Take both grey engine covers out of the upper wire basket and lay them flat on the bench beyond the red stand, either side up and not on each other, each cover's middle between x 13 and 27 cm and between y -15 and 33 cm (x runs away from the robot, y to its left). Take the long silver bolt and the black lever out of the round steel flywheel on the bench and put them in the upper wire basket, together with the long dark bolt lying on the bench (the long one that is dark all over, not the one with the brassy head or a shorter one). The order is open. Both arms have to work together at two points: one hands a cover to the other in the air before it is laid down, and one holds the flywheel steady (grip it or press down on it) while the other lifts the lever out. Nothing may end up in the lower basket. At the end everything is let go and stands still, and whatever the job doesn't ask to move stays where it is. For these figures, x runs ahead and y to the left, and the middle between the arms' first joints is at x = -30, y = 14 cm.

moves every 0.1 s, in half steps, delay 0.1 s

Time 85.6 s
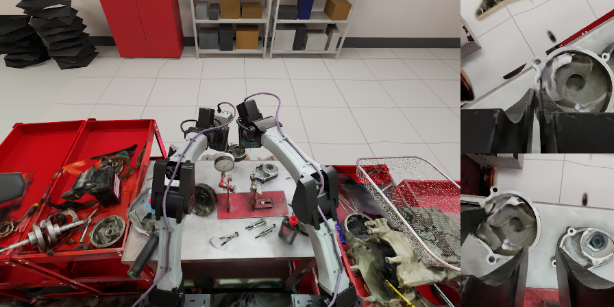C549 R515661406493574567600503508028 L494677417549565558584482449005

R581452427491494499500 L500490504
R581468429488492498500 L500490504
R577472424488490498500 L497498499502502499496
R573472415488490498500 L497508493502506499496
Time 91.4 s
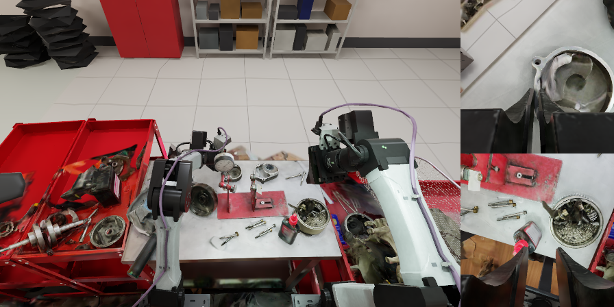C549 R556636347476582552596513525028 L492698407564560548568485428005

R500502494 L494516490493498505496
R500502494 L494516490493498505496
R500502496 L494516490493498505496
R500502496 L494516490493498505496
R500502496 L494516490493498505496
R500502496 L494516490493498505496
R500502496 L494516490493498505496
R500502496 L494516490493498505496
L494516490493498505496
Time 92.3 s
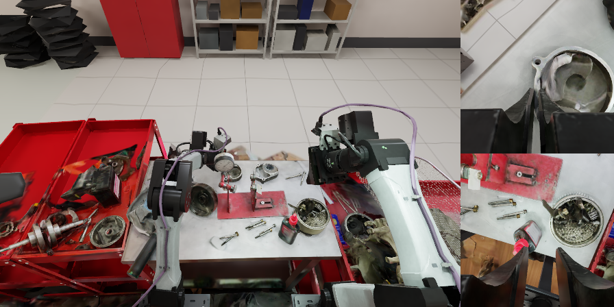C549 R556636346476582551596513525028 L492698407564560548568485428005

L494514490493498505496
L496514491495500504496
L497512493
L496512491494500502496
L496510491494500502517
L496506491494500502517
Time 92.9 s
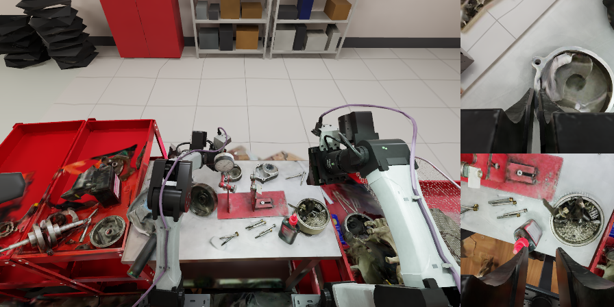C549 R556636346476583551596513525028 L492698407564560548568486428006

L497502493494498502513
L502490499
L501466502
L501440502
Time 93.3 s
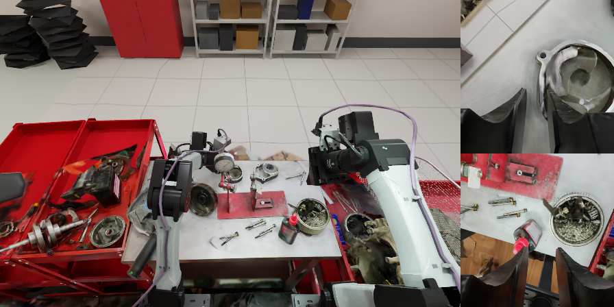C549 R556636346476583551596513525028 L491699406563562547568485428020

L501394502
L502346506
L505348513510500498500
L490326497519502494500
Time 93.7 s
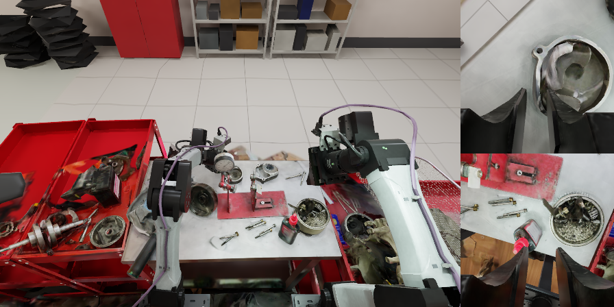C549 R556636346476583551596513525028 L491693404561567542569481430020

L491358495519502494500
L478354477517502493500
L467372461517504493500
L459382445516506491500
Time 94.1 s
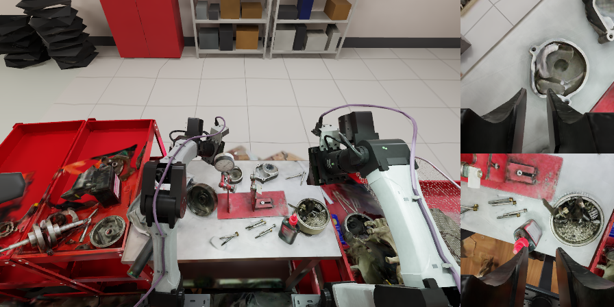C549 R556636346476583551596513525028 L487682402560567544569483430020

L457390435517508489500
L474404452519508488500
L479408452519510488500
L480406450519512488500
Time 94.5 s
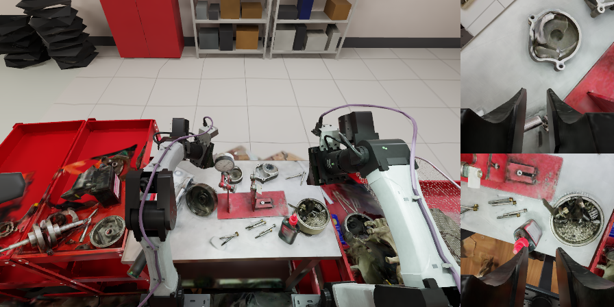C549 R556636346476583551596513525028 L478675392560566545570484431020

L472402440519512488500
L479406452521510487500
L481408447522512489500
L482412440519512488500
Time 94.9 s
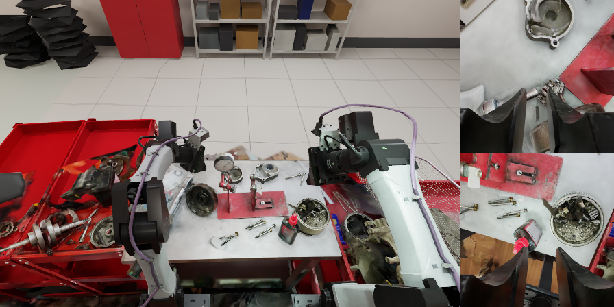C549 R556636346476583551596513525028 L471670384561565545569484429020

L475410432519512488500
L483414447519512488500
L490416442520512490505
L494420431520514492505
